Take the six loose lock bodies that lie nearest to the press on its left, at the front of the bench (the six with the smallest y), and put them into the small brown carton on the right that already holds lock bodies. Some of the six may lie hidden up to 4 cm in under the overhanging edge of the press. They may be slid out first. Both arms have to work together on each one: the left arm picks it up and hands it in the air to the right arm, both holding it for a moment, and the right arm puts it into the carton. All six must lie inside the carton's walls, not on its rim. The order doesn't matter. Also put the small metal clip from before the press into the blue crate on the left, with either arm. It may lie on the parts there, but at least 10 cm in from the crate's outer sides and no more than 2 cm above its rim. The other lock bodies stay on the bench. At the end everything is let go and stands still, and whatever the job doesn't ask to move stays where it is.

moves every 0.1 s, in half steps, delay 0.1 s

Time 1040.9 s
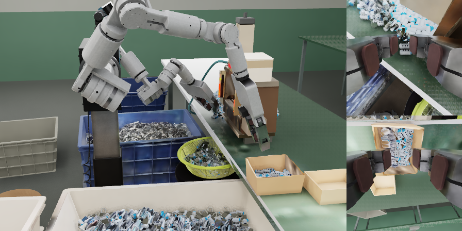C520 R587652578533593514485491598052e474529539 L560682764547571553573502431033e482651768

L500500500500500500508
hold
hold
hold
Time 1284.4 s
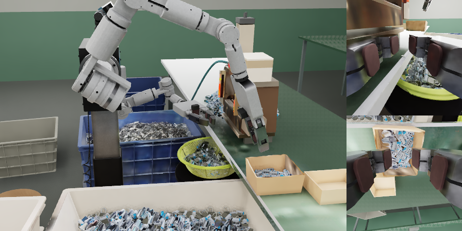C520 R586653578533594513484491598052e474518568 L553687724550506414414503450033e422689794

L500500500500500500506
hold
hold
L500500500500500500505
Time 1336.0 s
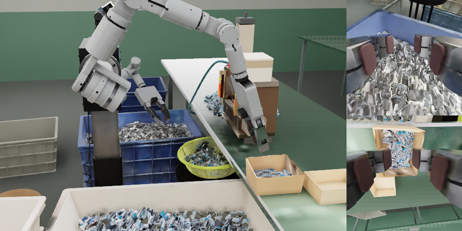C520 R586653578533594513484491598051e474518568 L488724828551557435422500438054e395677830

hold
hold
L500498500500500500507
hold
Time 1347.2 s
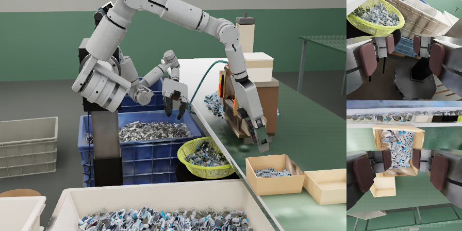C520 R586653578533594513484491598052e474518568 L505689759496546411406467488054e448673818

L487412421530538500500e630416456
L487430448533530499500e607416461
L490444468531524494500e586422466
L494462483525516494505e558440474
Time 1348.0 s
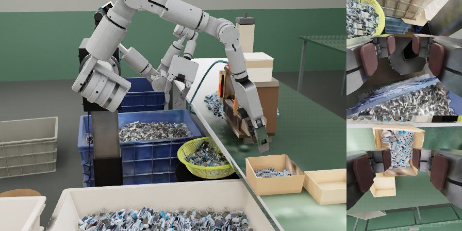C520 R586653578533594513484491598053e474518568 L501667742472572436405469506051e480649806

hold
hold
hold
hold
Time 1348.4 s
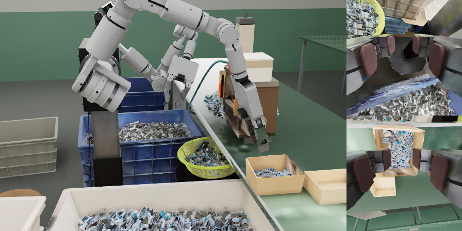C520 R586653578533594513484491598052e474518568 L501667742472572436405469506049e480649806

L500500500500500502505
hold
hold
hold
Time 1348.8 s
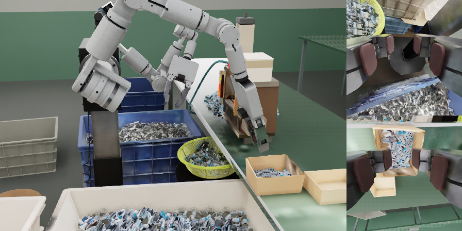C520 R586653578533594513484491598051e474518568 L501667742472572436405469506052e480649806

hold
L500500500500500500505
hold
hold
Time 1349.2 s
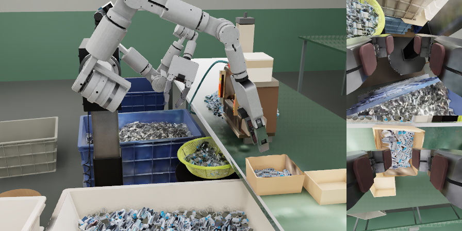C520 R586653578533594513484491598052e474518568 L501667742472572436405469506053e480649806

hold
L500500500500500500507
hold
hold
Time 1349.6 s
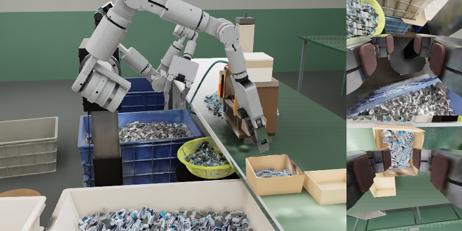C520 R586653578533594513484491598052e474518568 L501667742472572436405469506054e480649806

hold
hold
L500500500500500500506
hold
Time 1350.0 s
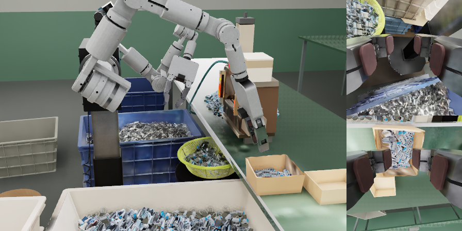C520 R586653578533594513484491598051e474518568 L501667742472572436405469506055e480649806

hold
hold
L500500500500500500506
hold
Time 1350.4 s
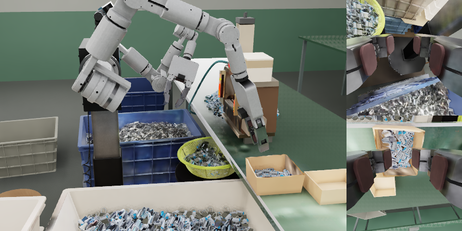C520 R586653578533594513484491598052e474518568 L501667742472572436405469506054e480649806

hold
hold
hold
L500500500500500500505
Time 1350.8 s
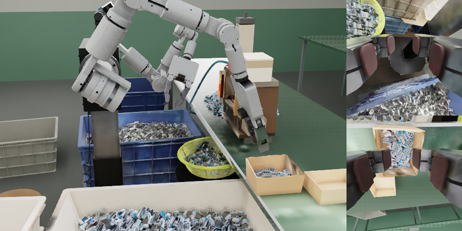C520 R586653578533594513484491598053e474518568 L501667742472572436405469506052e480649806

hold
hold
hold
L500500500500500500506
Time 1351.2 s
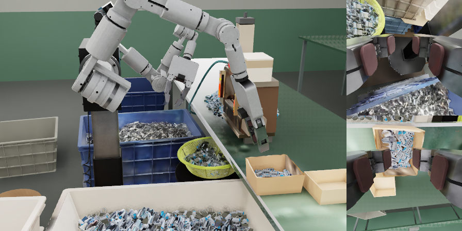C520 R586653578533594513484491598052e474518568 L501667742472572436405469506050e480649806

hold
hold
hold
hold
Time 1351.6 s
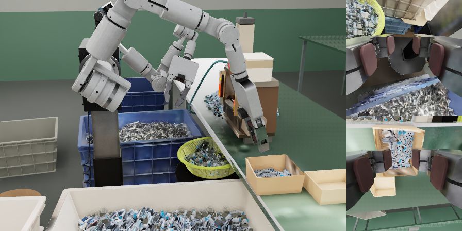C520 R586653578533594513484491598051e474518568 L501667742472572436405469506050e480649806

L500500500500500500505
hold
hold
hold
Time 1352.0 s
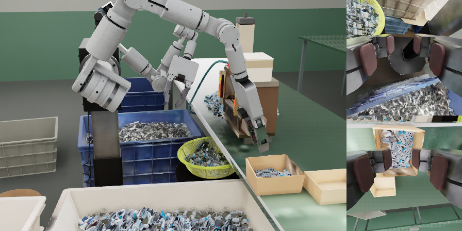C520 R586653578533594513484491598052e474518568 L501667742472572436405469506051e480649806

L502504498502498500505e500500498
L508516489507494505506e503500492
L513530478516486512500e507500483
L517542468524480516500e508500475
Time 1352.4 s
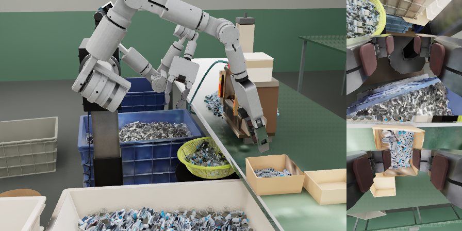C520 R586653578533594513484491598053e474518568 L503669741472574438406466501053e481649805

L522554459530476515500e509500467
L529564454534470513500e510500459
L536568449537464511500e511500453
L540568447538462505500e509498449
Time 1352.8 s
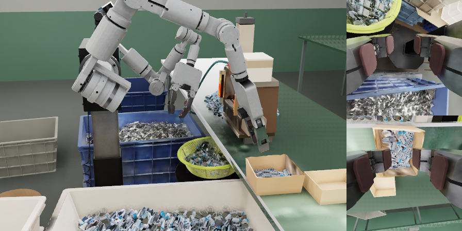C520 R586653578533594513484491598052e474518568 L509682732476584451414459471055e483649798

L546566446538460500500e510498445
L551558441535460493500e509496441
L556548437533460485505e507496438
L558532432526462477500e505496440
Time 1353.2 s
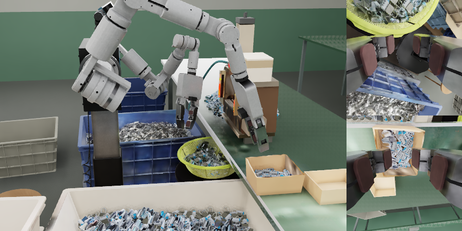C520 R586653578533594513484491598052e474518568 L520695720491595471429473435053e485649786

L558516432518466474500e502494444
L553502429512468473500e500494445
L549492428506472473500e500494447
L542484431502478474506e498494455
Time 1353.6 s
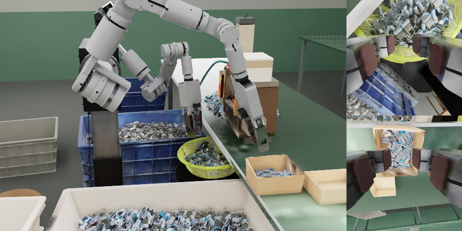C520 R586653578533594513484491598053e474518568 L533698706516597484447494415051e485647774

L531480440499484478500e497494463
L519480454498490484500e498496473
L510488473499494490500e498498486
L503496490e499498494
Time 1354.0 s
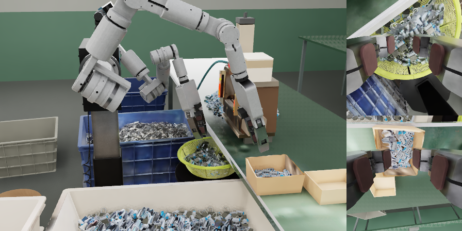C520 R586653578533594513484491598052e474518568 L540694695532594486457501410049e485646767

L500500498500500500506
hold
hold
hold
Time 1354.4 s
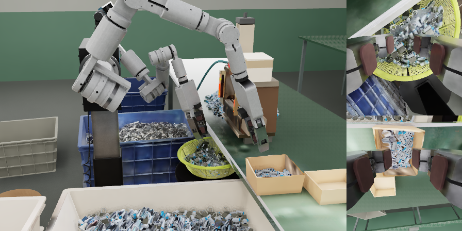C520 R586653578533594513484491598051e474518568 L540694694533593486457502410052e485646767

hold
L500500500500500500507
hold
hold
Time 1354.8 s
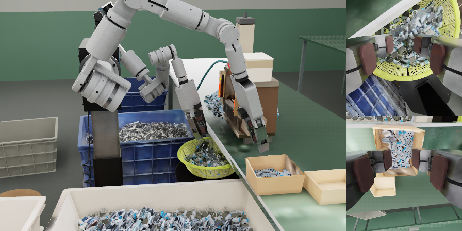C520 R586653578533594513484491598052e474518568 L540694694533593486457502410054e485646767

hold
hold
L500500500500500500505
hold
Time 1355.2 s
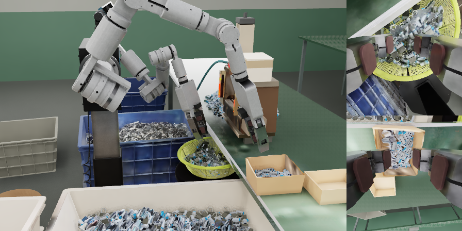C520 R586653578533594513484491598053e474518568 L540694694533593486457502410055e485646767

hold
hold
L500500500500500500507
L504510501498500498487
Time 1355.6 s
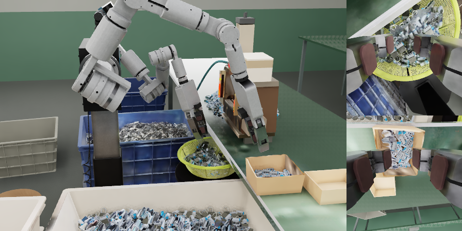C520 R586653578533594513484491598052e474518568 L540694694533593486457502410055e484647767

L508522501498498498484
L510530503
L510528501500498498510
L504516503
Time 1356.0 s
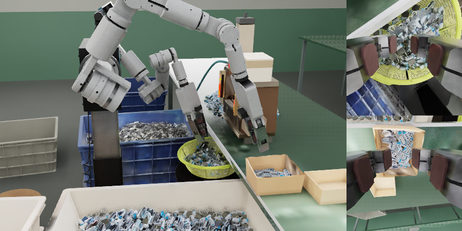C520 R586653578533594513484491598052e474518568 L541697693534593485458501409040e483649768

L502516502
L506518501
L506518503498500498506
L506518503
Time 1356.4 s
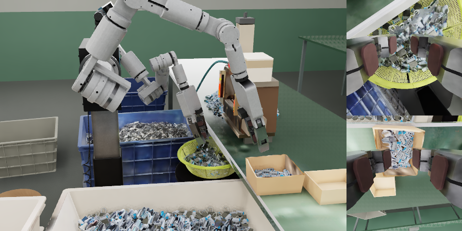C520 R586653578533594513484491598053e474518568 L543701694535592485459501409041e482651770

L504518503
L504514501
L504510501500498500506
L504510503e489514492
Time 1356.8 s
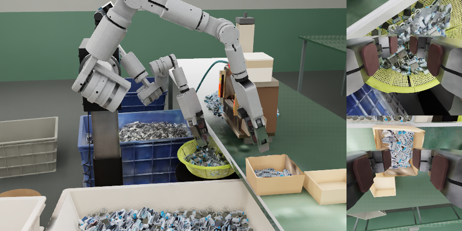C520 R586653578533594513484491598052e474518568 L544704694536592485459501409039e481653772

L502510500e487516492
L500512500
L502510498500500498500
L504508501500498498506
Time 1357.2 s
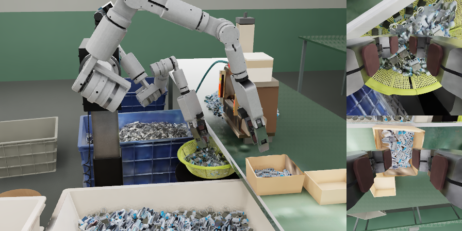C520 R586653578533594513484491598051e474518568 L544706694536592485459501409037e480655771

L500508500
L500506500
L502506500498500500506e489514494
L502506500e487516492
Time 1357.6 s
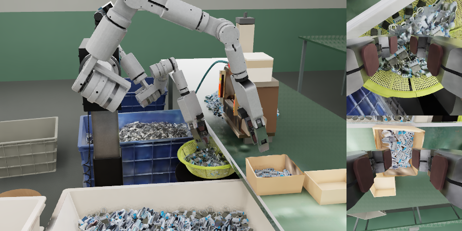C520 R586653578533594513484491598052e474518568 L545708694537592485460502408039e479656771

L500506500
L500504500
L500504500500500498509
L502504500
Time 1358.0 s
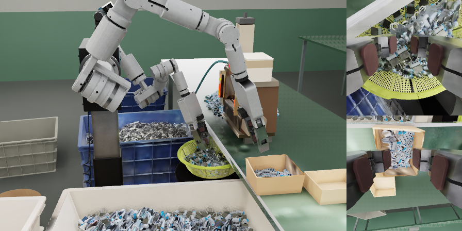C520 R586653578533594513484491598053e474518568 L545709695537592485460501408040e477658771

L502506500
L502506502500500500505
L502504502500500500505e491508491
L502504500e490508488
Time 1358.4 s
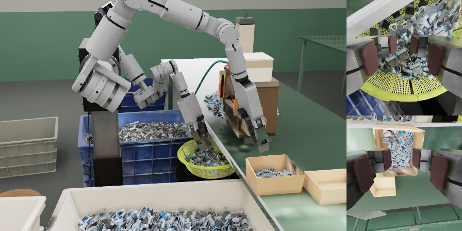C520 R586653578533594513484491598052e474518568 L546710695538591485460501408038e477659771

L498506498
L500504498500500500508
hold
hold
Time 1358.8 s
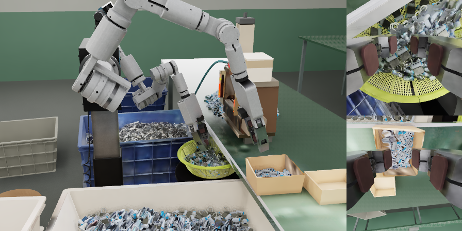C520 R586653578533594513484491598052e474518568 L546711695538591485460501408037e475660770

hold
L500500500500500500507
hold
hold
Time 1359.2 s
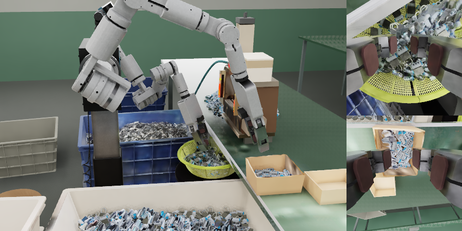C520 R586653578533594513484491598053e474518568 L546711695538591485460501408036e475660770

L500500500500500500505
L500500500500500500506
hold
hold
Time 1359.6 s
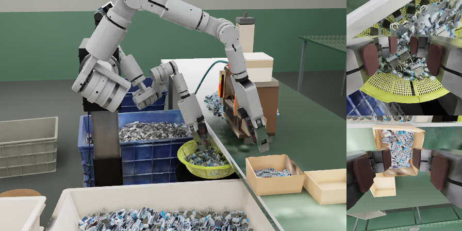C520 R586653578533594513484491598052e474518568 L546711695538591485460501408035e475660770

L500500500500500500506
L500500500500500500505
hold
hold
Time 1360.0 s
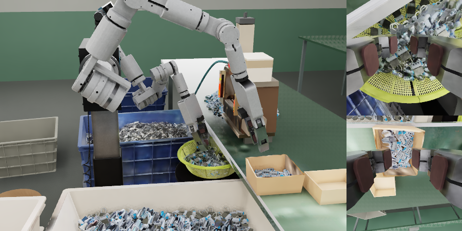C520 R586653578533594513484491598051e474518568 L546711695538591485460501408035e475660770

L500500500500500500506
hold
hold
hold
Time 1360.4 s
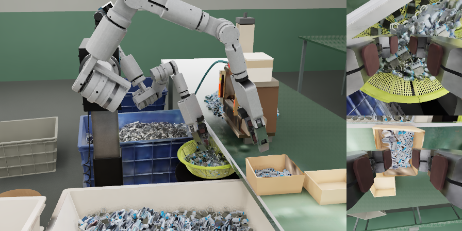C520 R586653578533594513484491598052e474518568 L546711695538591485460501408033e475660770

L500500500500500500509
hold
hold
L500500500500500500505
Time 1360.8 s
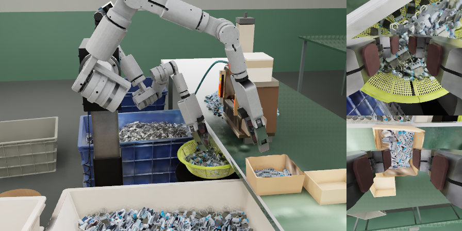C520 R586653578533594513484491598053e474518568 L546711695538591485460501408034e475660770

hold
hold
hold
L500500500500500500507
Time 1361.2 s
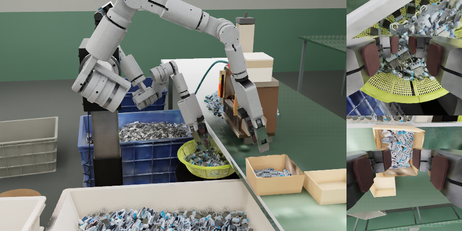C520 R586653578533594513484491598052e474518568 L546711695538591485460501408036e475660770

hold
hold
hold
L500500500500500500508
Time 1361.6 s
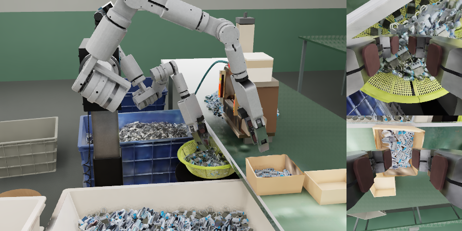C520 R586653578533594513484491598052e474518568 L546711695538591485460501408035e475660770

hold
hold
hold
L500500500500500500508
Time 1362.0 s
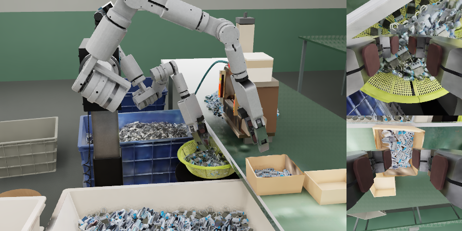C520 R586653578533594513484491598053e474518568 L546711695538591485460501408036e475660770

hold
hold
hold
L500500500500500500507
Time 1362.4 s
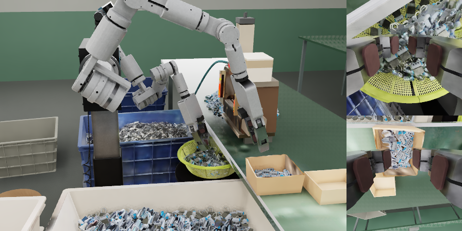C520 R586653578533594513484491598053e474518568 L546711695538591485460501408036e475660770

hold
hold
hold
L500500500500500500508
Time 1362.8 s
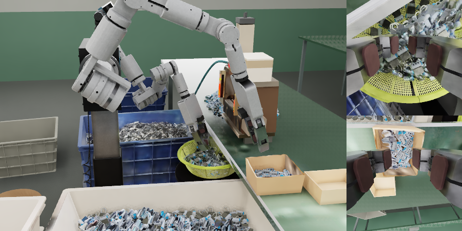C520 R586653578533594513484491598051e474518568 L546711695538591485460501408036e475660770

hold
hold
L500500502500500500507
hold
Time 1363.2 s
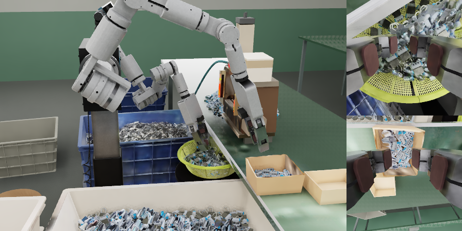C520 R586653578533594513484491598052e474518568 L546711695538591485460501408039e475660770

hold
hold
L500500500500500500507
hold
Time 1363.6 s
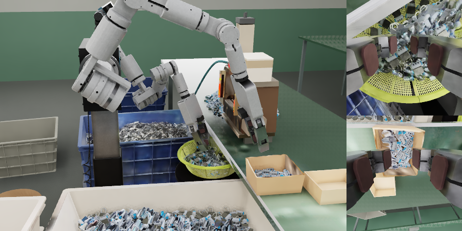C520 R586653578533594513484491598053e474518568 L546711695538591485460501408040e475660770

hold
hold
L500500500500500500506
hold
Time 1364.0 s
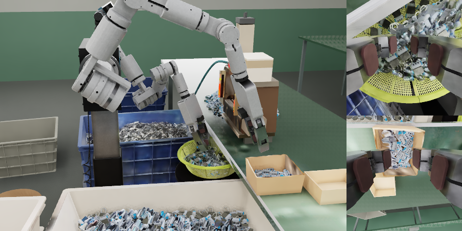C520 R586653578533594513484491598052e474518568 L546711695538591485460501408040e475660770

hold
L500500500500500500506
hold
hold
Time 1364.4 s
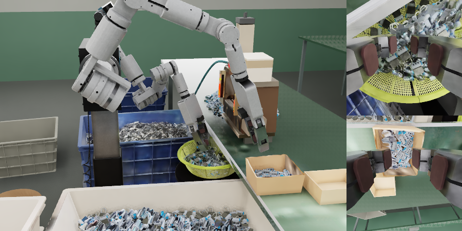C520 R586653578533594513484491598051e474518568 L546711695538591485460501408039e475660770

hold
L500500500500500500508
hold
hold
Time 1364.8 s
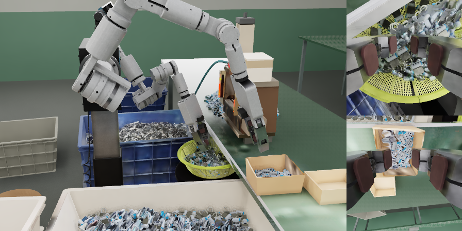C520 R586653578533594513484491598052e474518568 L546711695538591485460501408038e475660770

hold
L500500500500500500506
hold
hold
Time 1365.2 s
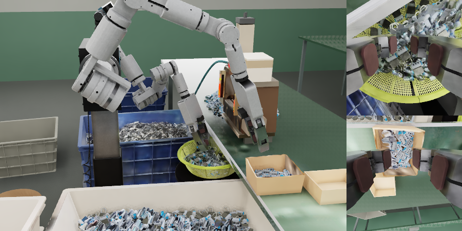C520 R586653578533594513484491598053e474518568 L546711695538591485460501408038e475660770

hold
L500500500500500500509
hold
hold
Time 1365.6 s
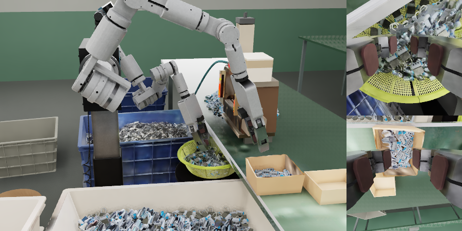C520 R586653578533594513484491598052e474518568 L546711695538591485460501408037e475660770

hold
L500500500500500500505
hold
hold
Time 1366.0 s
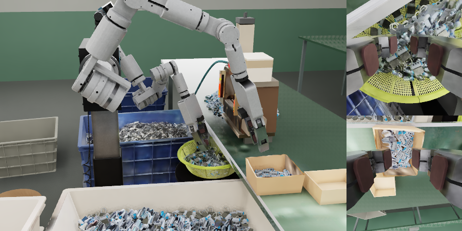C520 R586653578533594513484491598051e474518568 L546711695538591485460501408035e475660770

L500500500500500500506
hold
hold
hold
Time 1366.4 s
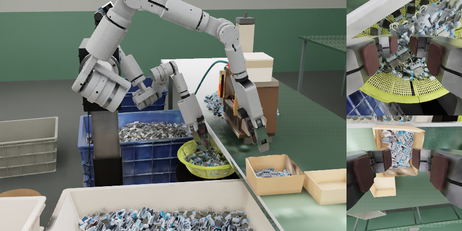C520 R586653578533594513484491598052e474518568 L546711695538591485460501408034e475660770

L500500500500500500506
hold
hold
hold
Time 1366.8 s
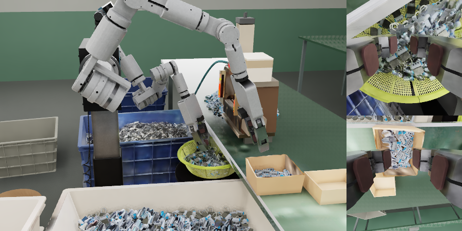C520 R586653578533594513484491598053e474518568 L546711695538591485460501408035e475660770

L500498500500500500505
L500500500500500500506
hold
hold
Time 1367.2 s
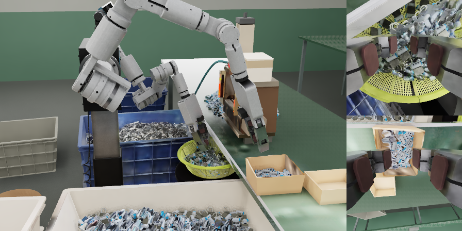C520 R586653578533594513484491598052e474518568 L546711695538591485460501408036e475660770

hold
L500500500500500500505
hold
hold
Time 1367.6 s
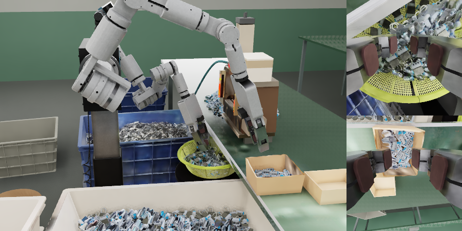C520 R586653578533594513484491598052e474518568 L546711695538591485460501408035e475660770

L500500500500500500505
L500500500500500500505
hold
hold
